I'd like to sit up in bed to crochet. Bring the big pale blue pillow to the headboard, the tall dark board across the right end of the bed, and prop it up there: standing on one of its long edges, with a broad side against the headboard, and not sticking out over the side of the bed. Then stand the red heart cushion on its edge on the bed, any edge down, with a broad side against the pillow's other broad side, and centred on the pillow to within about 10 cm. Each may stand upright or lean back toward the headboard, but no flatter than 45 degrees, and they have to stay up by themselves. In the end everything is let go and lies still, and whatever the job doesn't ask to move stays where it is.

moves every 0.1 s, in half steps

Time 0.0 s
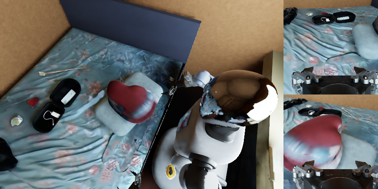C561 R537756409419558511512498599104e669717342 L476759260440559553564497576104e612719210

R511520500499502498460
R522538500498504496460
R536568498498508494460e525458492
R545586499497510493460e531450496
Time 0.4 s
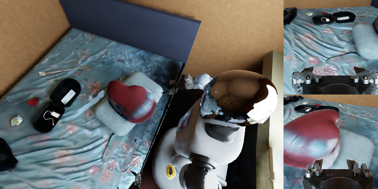C561 R542765409421559514516498599058e671713340 L476759260440559553564497576104e612719210

R547600494494510490460
R540598497494510492460
R523596497495508493465e504496516
R509596501496508495478e501506534
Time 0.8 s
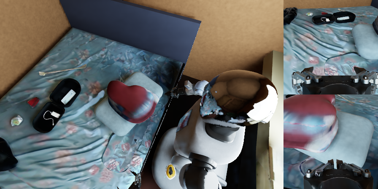C561 R548784409425564518523499597004e673711340 L476759260440559553564497576104e612719210

R498596496496506495492
R495596498496506495500
R494576500498504496500e488524529
R498558501498504496500e493514531
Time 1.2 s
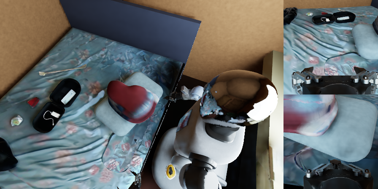C561 R548801409428566520526500596000e670715345 L476759260440559553564497576104e612719210

R499530498
R497510499
hold
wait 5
R490500508 L491502515497510503500
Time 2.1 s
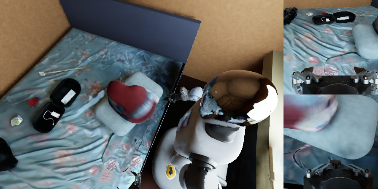C561 R547803409428567520527500596000e670716347 L476759260440559553564497576104e612719210

R481500517 L480502530492518508500
R472500531498498501500 L465502551487530510500e415502420
R467500540e483522553 L456504568486540512500e383502405
R472498557500494500500e481520564 L454506573485544515500
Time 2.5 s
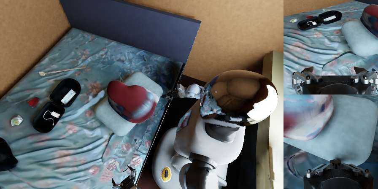C561 R542803415428567518526501597000e667720353 L470760269447560560578508561104e596720196

R476500564502492499500 L453508569482542514500
R471500583502492499500 L453504569482542514500
R466500590500490500500 L452504572483544516500
R459498599503490501500 L451506570485544515500
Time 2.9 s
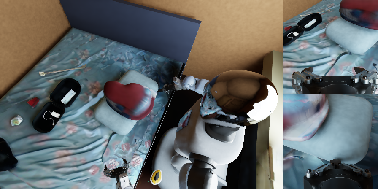C561 R534803431426567511517502599000e660725371 L460761286462564567593525528104e563720185

R454500599502490499500 L451506570484542513500
R446500594502490499500 L448508569483542516500e342470494
R441500593502490499500 L449506571483542516500e349474512
R435502585500490500500 L452514572480542515500
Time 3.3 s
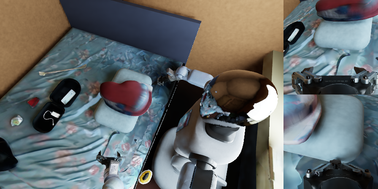C561 R522803448426567505508501600000e647728390 L451763300477569568593536495104e533716185

R429502581500490500500 L451516581483542516500
R425502574500490500500 L451516587485542515500
R420500569500488500500 L452518589485542515500
R414500564500488500500 L452516589483542516500
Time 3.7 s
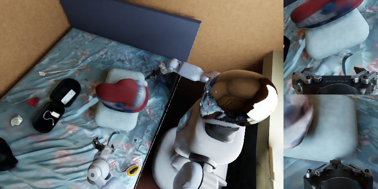C561 R506803462425567499499501600000e629729405 L442767317490576564582543461104e510720202

R412500560500490500500 L453518586483540516500
R415500550500490500500 L452518589485540515500
R416498543500490500500 L453520586484540513500
R424500531500492500500 L453520584482540514500
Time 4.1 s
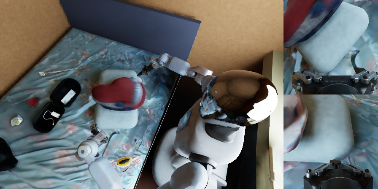C561 R490803472426567493491501600000e607728414 L434772335500583556560545434104e493721224

R430500524501494502500 L452520583482540514500
R448500515 L460516566487532510500
R461500510498496501500 L468512548490522508500e457460569
R479500502 L480508519493510505500e475472530
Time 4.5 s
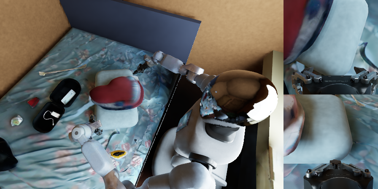C561 R480803475426567491488501599000e594726416 L428775348505587548541542419104e483716242

R491498499 L491502504
R497500497
R498500494
R498502494
R498502494
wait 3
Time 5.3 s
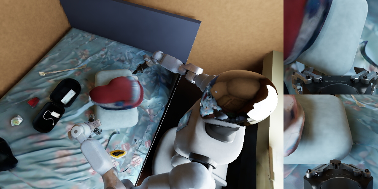C561 R480803475426567490488501599000e594726416 L427775348505588548541542419104e482715244

R515490500 L486516502
R531480502 L468532502500498500500
R557466513 L447556502500494500500
R571460514 L430570503500494500500
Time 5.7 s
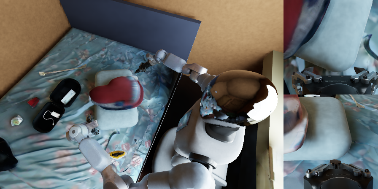C561 R487798475426566490488501599000e602726416 L419783350504587548541543419104e481714249

R577454509496506502500 L442580500497494499500
R576448501492512506500 L454580497497494497500
R579440487481524512540 L479580496
R579432476473534518540 L495578493
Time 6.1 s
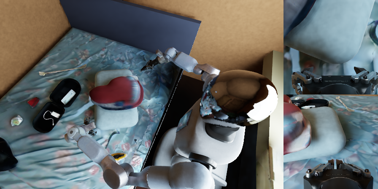C561 R500788475421561493498510599007e619725414 L412796351504588548543542420104e480713261

R580432469469536519540 L514566492
R577430466467538520540 L527556498
R578426468466540523540 L541534500499498498500
R575424467468538522540 L555516501501496497500e515526446
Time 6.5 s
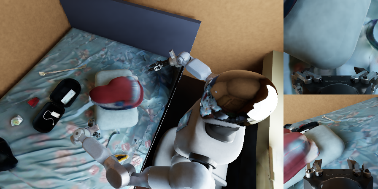C561 R516774469412547503523536590067e639731395 L416806350503588547544541420104e483717261

R564436461470538521537e563520390 L570504497502494495500e520530427
R550444453470538521523e551518386 L584504494501494493500
R534468434470532517511 L601502499503492490500
R517476426473532518500 L606500500504490490500
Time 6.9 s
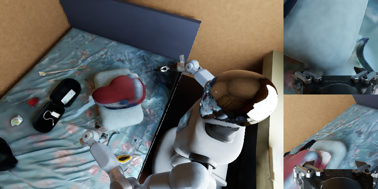C561 R528764460409536519538560570103e648737370 L430807348503588548552539424104e487723246

R507478422473532520500 L616498504505490487500
R508480419473532520500e499508366 L620498507505488487500
R507478422473532520500e501494370 L625496516505488487500
R508484419473530518500 L627496519505486487500
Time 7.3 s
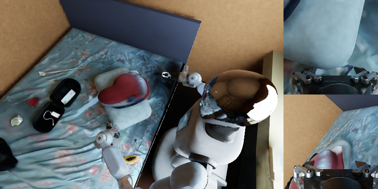C561 R530761443412528537543580541103e648738340 L454807349505586550565536432104e497731234

R505482418471530518500 L627494526508486488500
R506480420471532518500e566426434 L627494530508486488500e564542476
R507486417473530518500e592408466 L625494535509486485500e566544488
R507492411472528516500 L621492543510484487500
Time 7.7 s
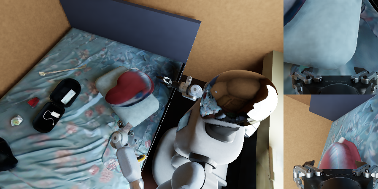C561 R532758430418525552538591516103e655728325 L474807353506584554574533441104e507737230

R505492412470528517500 L617492547510484487500
R505488412469530519500e551432492 L619492553510486487500
R503492429476522514500e540450503 L612494558511486489500
R497494441480514510500 L609494559511486489500
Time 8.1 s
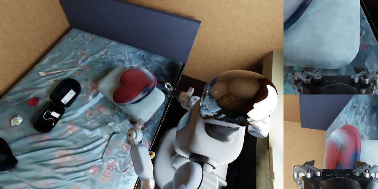C561 R534756414428527564526596489103e665715322 L498806364504579561584530455104e521746232

R499496470490508506500 L600494558509486490500e584542535
R497500488e525490544 L593496557509486490500e588540540
Re532492567 L582496553508486488500
R497502493 L567498548507488491500
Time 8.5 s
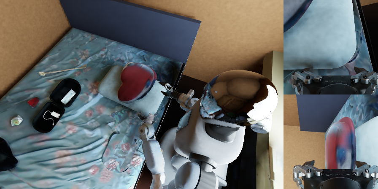C561 R534755412429528565524596485103e668713327 L513805376502576565590527466104e536752239

R498504494 L553498539506492493500
R498502496e521494556 L544500527502494495500
Re522492560 L522502512e531508513
R498502494 L515502505e519504505
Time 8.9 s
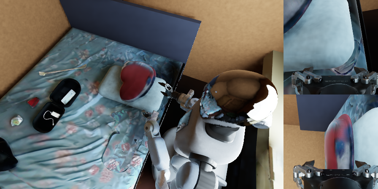C561 R534755411429528565524596485103e670712332 L520804381501575567592526469104e542754243

L506502500
L504502498
hold
hold
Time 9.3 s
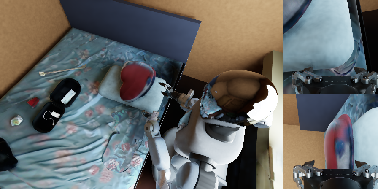C561 R534755411429528565524596485103e671712333 L520805381502575567592525469104e542754243

hold
hold
hold
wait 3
R496514506500498500500 L489486474
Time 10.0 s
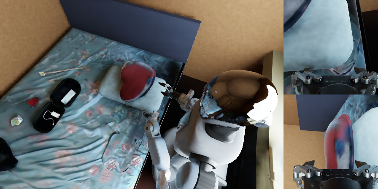C561 R534756411429528565524596485103e671712335 L521804380502575567592525469104e542754241

R492528512500496500500 L478474451
R487546521501494497500e500518569 L455454417503496501500
R485558526501492497500e499522582 L446440395504492500500
R480560525502492499500 L435440373506482498500e553474398
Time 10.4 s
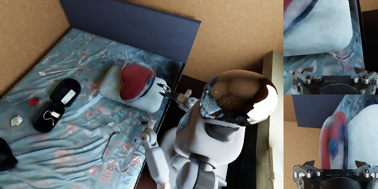C561 R531765415426528561525596486103e670716345 L512796361501574568593524473104e543750226

R480558530502494499500 L433442368507472495500e586470404
R469538534e477536549 L431450358508466492500
R458520541500498500500e472538553 L428450357508464494500
R449506538 L425452354507464495500
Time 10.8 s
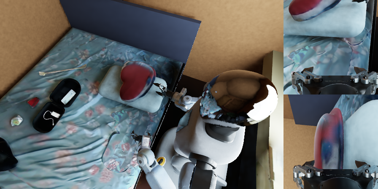C561 R525772422425529560526596487103e665723354 L499786333489570571598519496104e560741207

R448502541 L429450354508464492500e596450443
R451498539 L424452352507464495500e597452462
R454496536 L426454351506464493500
R459498532 L425454349506464493500
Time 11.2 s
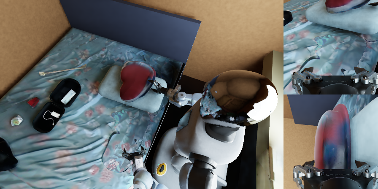C561 R516773429425529560526596487103e658730359 L487777308478567571597513518104e575733199

R464498528 L425454349507462495500
R472500520 L427454348506462493500
R478498515 L427454348506464493500
R488500507 L424456347504464494500
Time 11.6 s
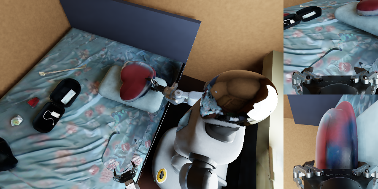C561 R511772433425528560526596487103e653734363 L473767279464564568590505543104e585728197

R494500502 L427458348504464494500
L440464375505470496500
L453472402503476497500
L475486450501488497500e494488485
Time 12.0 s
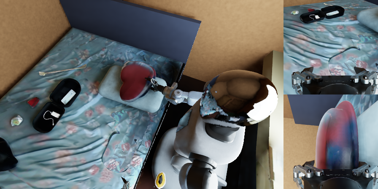C561 R510773434425528560526596487103e653735363 L462760254453564561579499561104e586727197

L489494483e497488486
L498502494
hold
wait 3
R500504500
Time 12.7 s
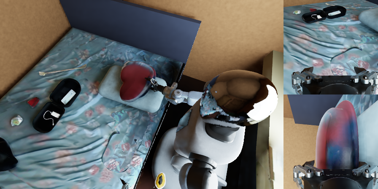C561 R510773434425528559526596487103e652735363 L461760252453564561579499562104e585726195

R500508500
R500510500
R500510500
R500510500
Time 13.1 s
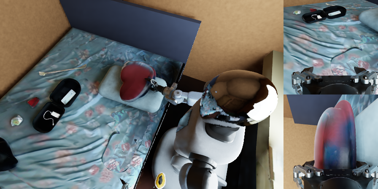C561 R510774434425528559526596487103e652735363 L461759252453564561579499562104e585726195

R500510500
R499510498
R501514497
R500500500
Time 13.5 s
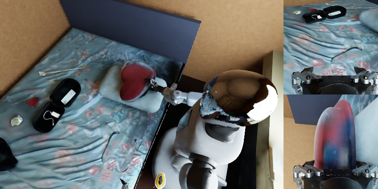C561 R510775434424527560525596488103e652735363 L461759252453564561579499562104e585726195

R500500500
hold
hold
R499498503
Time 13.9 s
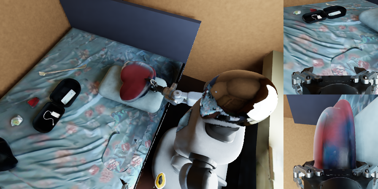C561 R509775434425528559526596487103e652735363 L461759252453564561579499562104e585726195

R495494504
R490492508
R486494514
R488496513
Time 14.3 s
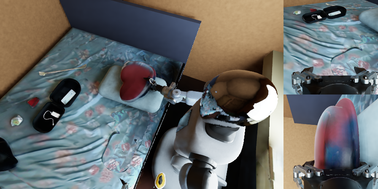C561 R507774435425528559526596487103e650737365 L461759252453564561579499562104e585726195

R489500511
R494500507501500502460
R497498503501500502460
R500498500501500502460
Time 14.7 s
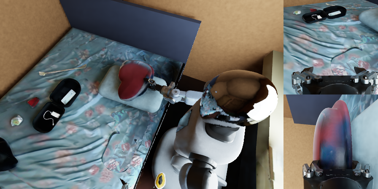C561 R507775436425528559526596487076e649737365 L461759252453564561579499562104e585726195

R500494500501500502460
R498492501503500501460
R498492501503500501460
R498492501501500502460
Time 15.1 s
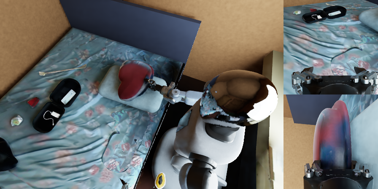C561 R507775436425528559526596487070e649737365 L461759252453564561579499562104e585726195

R498494501
R498494501
R499496503
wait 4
R499488498
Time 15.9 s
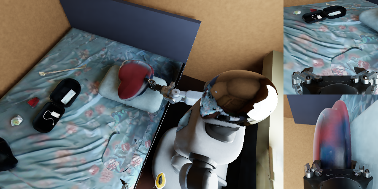C561 R506774436424528559525596487070e649737365 L461759252453564561579499562104e585726195

R498476496
R493464479502494499490
R488460461502488499490
R475468424500474500490
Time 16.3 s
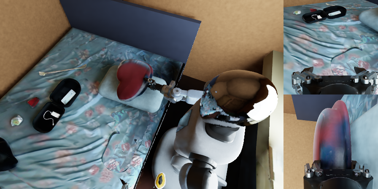C561 R505768433422527557525596489070e651736366 L461759252453564561579499562104e585726195

R466478395500464500490
R460492380499460498490
R456498377499460498490e503492514
R451504375500460500490e489506511
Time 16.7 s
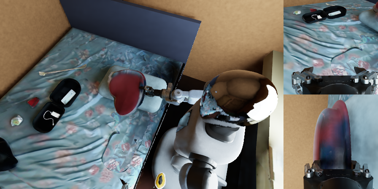C561 R496765409410527533528596497070e654732371 L461759252453564561579499562104e585726195

R447510377498462501490
R445512378500462500490
R446512379499462498490
R445516382499464498490
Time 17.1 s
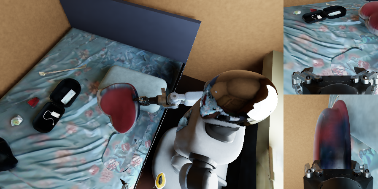C561 R484766381404527503527596505069e647736376 L461759252453564561579499562104e585726195

R447520386500466500490e447536502
R453542396500476500490e448540478
R456560410499486498490
R459572415498492496490
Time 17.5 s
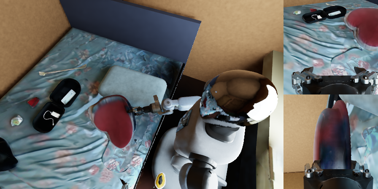C561 R475773363404527489526596510069e638742374 L461759252453564561579499562104e585726195

R459574417499494498490
R460576419497494499490
R462580418499492498490
R467576431499494498490
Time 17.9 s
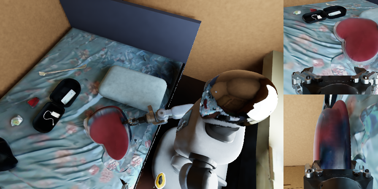C561 R465788345405527484525596511069e626749367 L461759252453564561579499562104e585726195

R473572440
R485564463
R493558477e474506504
R498546490e481502517
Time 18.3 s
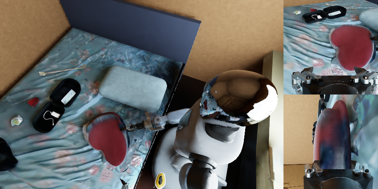C561 R462798338405527483525596510069e620752364 L461759252453564561579499562104e585726195

R501536491
R501520493
R500510496
R500502494
